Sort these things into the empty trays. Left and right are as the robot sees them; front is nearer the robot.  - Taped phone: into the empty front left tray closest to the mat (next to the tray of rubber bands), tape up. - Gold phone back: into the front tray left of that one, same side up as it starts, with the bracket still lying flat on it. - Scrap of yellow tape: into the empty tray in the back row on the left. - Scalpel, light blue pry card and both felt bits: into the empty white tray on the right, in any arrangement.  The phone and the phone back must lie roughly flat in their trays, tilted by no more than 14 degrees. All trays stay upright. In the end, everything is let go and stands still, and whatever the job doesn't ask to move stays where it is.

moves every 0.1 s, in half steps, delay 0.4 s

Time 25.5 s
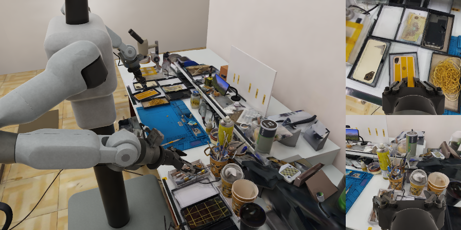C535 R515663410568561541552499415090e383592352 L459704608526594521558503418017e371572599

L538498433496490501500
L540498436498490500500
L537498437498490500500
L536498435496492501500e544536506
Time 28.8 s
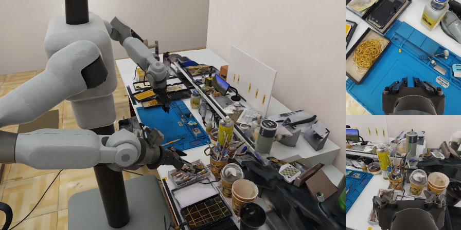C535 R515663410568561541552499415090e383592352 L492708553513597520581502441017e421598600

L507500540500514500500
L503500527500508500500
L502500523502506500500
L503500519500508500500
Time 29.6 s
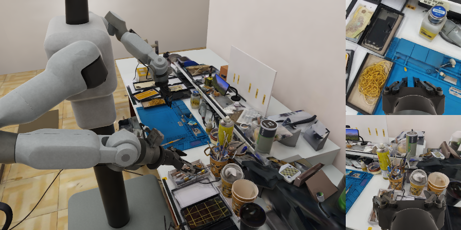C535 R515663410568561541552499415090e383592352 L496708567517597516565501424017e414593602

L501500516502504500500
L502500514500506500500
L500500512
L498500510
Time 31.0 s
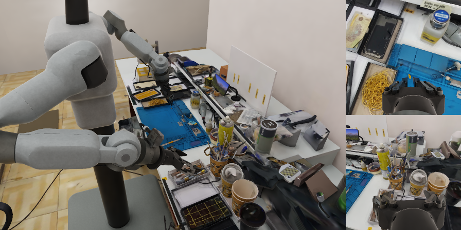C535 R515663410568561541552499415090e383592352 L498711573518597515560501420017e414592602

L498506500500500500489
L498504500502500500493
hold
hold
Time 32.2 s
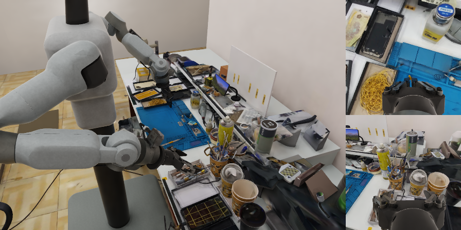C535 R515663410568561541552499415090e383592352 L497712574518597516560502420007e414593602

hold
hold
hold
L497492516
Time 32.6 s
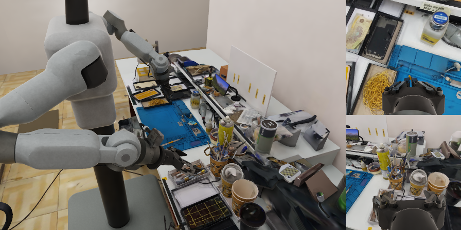C535 R515663410568561541552499415090e383592352 L498709573518597516560502420007e412592603

L497488530
L497482550501498496500
L498478560503500494500
L494480570
L497484566503500496500
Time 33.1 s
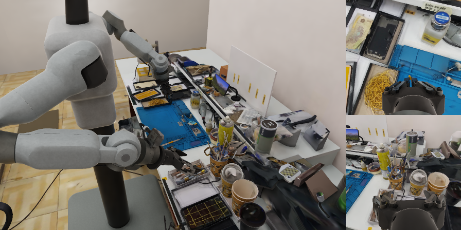C535 R515663410568561541552499415090e383592352 L497708576518597516560502420007e410591603

L498488571
L494492568503500496500
L496494570503500494500
L494498572
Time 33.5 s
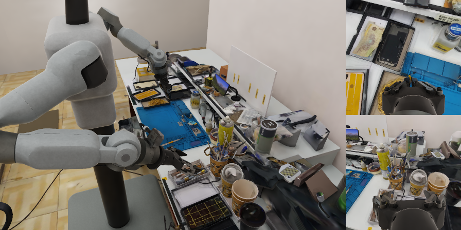C535 R515663410568561541552499415090e383592352 L496704589521596517559502420007e404587604

L494500572503500496500
L494498572505500497500e480500499
L490500571503500496500
L492502570
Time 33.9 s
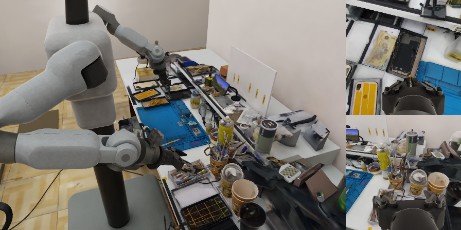C535 R515663410568561541552499415090e383592352 L494704602523596518559501419007e399585604

L489502573505498497500
L494500572
L492500570503500496500
L491500574
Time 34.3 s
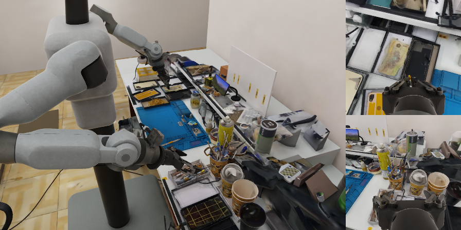C535 R515663410568561541552499415090e383592352 L493704616526595520558501419007e396584604

L489502573502500498500
L491500574503500496500
L492502570503500496500
L492500572505498497500
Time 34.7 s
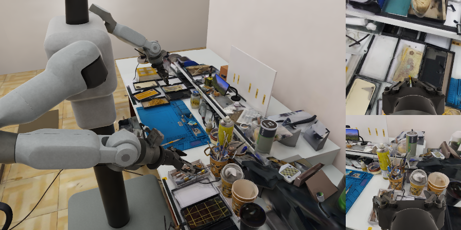C535 R515663410568561541552499415090e383592352 L492704630528593521558501418007e395584604

L492504570
L493504566503500496500
L494502544
L495516530
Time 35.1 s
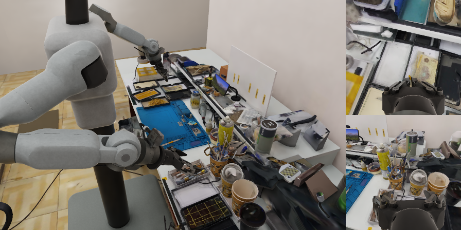C535 R515663410568561541552499415090e383592352 L490704645531592523557501418007e395584604

L501530520
L497532520
L495522519
L498520510
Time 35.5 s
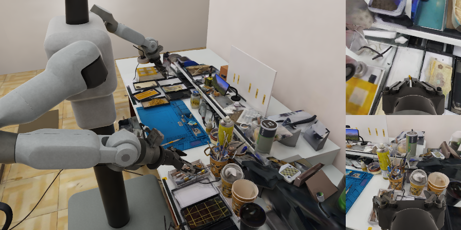C535 R515663410568561541552499415090e383592352 L490705654533591524557501418007e398585604

L500520502
L500518498
L500514500
L502512498
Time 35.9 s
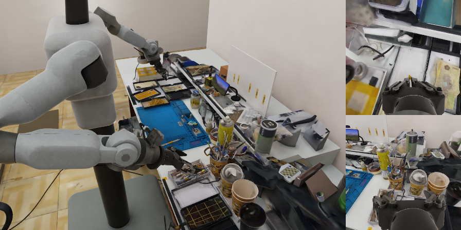C535 R515663410568561541552499415090e383592352 L489710658532591524558501418007e401588604

L500514498e516496501
L500514498e516496501
L502508500
L504504501500500500509
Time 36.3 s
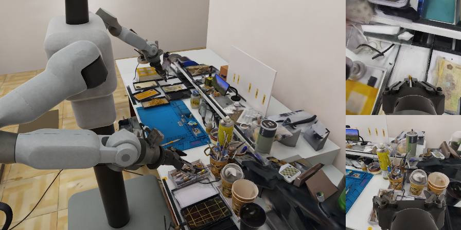C535 R515663410568561541552499415090e383592352 L489713658532591525558502418007e403589604

L504502499500500500509
L502500498500500500507
hold
hold
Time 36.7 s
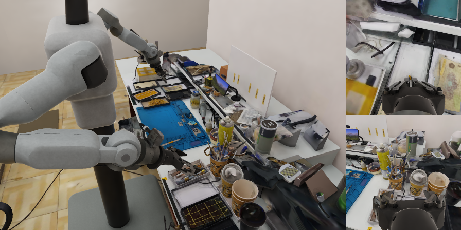C535 R515663410568561541552499415090e383592352 L489715658532592524558502418009e404589604

hold
hold
hold
hold
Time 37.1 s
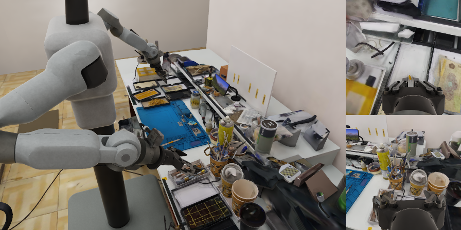C535 R515663410568561541552499415090e383592352 L489715658532592525558502418015e404589604

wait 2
R497508516497494506460 L498488498
R495514530492486513460 L496474497
R497516554487478516460 L494462487
R499520567485474518460 L495454473
R495520576485472518470e645482422 L496458455
R495520574483474517483e665474427 L497462447
R485528575481476517495 L496466442
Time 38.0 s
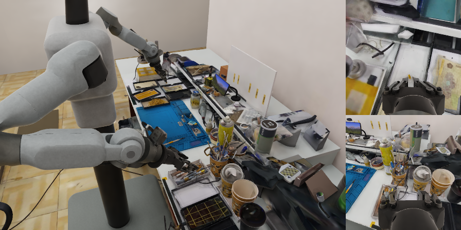C535 R513667413559569541558499418049e393592346 L488711657531592525558503419015e401586604

R489524577483478513500 L495464444
R485526577485482514500e703444476 L498470455
R481530572485484514500 L500476465
R482530570486486510500 L501486482
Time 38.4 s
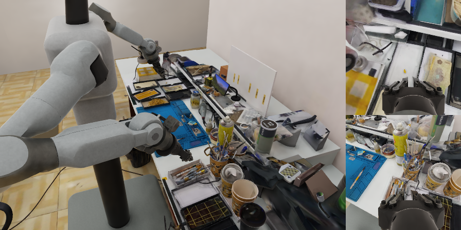C535 R512672426543581539569499427019e421589335 L486703648531592525558503419015e393582604

R487530565486490508500 L501494494
R482532560484492507500
R478534557485494505500
R471536562489498506500
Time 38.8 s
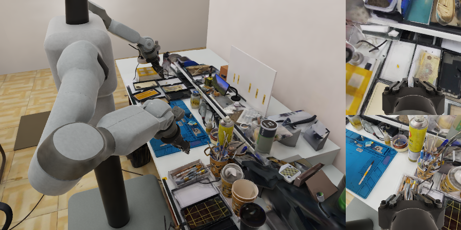C535 R510677440533588536573501432019e460578335 L485698641532592524557502418015e388579604

R469536564491502507500
R470536566493506505500
R470536568495508503500
R468536568497510506500e563550602
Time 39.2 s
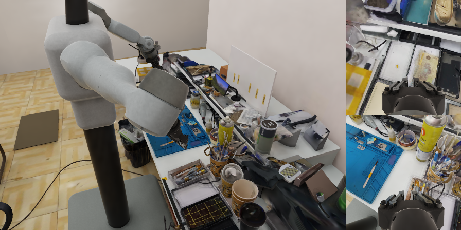C535 R507682452529591528571499430019e497564355 L485698641532592524558502418015e387579604

R468534568497510506500e550556598
R470532568497512504500
R470532568499512504500
R468534568499512504500
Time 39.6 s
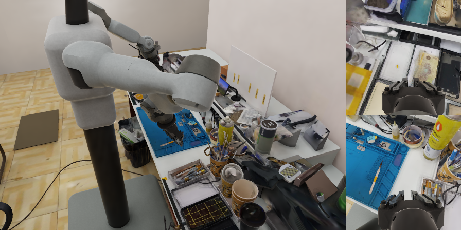C535 R503689464529593522565498424019e515569377 L485698641532592524558502418015e387579604

R472534566497514504500
R478520543500506502500
R481516539500504502500
R484520536500510502500 Le506490501
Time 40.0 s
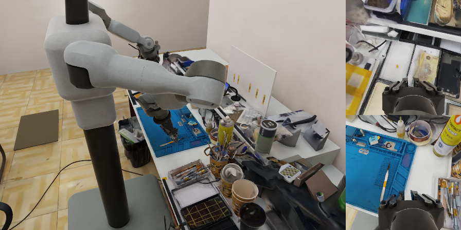C535 R498695476529594518556498417019e522579394 L485698641532592524558502418015e387579604

R484520544500508502500 Le506490501
R488514524
R492510523500504502500 L503502496
R492510521500506502500 L503502496
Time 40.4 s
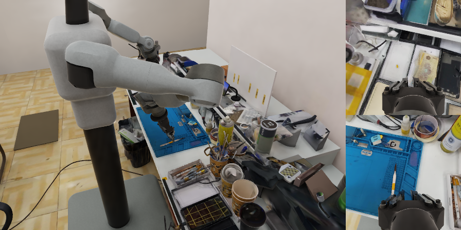C535 R495699485529595515550498413019e523586406 L485698641532592525558502418015e388579604

R492510523500504500500 L503502496
R491508517500504500500
R492506513
R494506511500502502500
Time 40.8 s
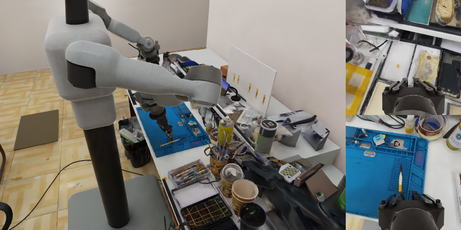C535 R493701490528595513547498412019e523590413 L485698641532592525558502418015e388578604

R496506511500504502500e500496522
R496506511e500496524
R498504512
R499504508
